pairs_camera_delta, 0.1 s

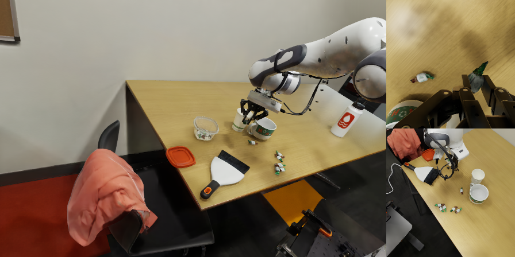R 246 -37 1095, -31 73 61, -90 -44 6, 22. Camera 666, 28 -78 -56

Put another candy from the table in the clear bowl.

position x=-81 y=-31 z=-16 rotation rx=+0.8 ry=-7.7 rz=-7.5 grip=-22
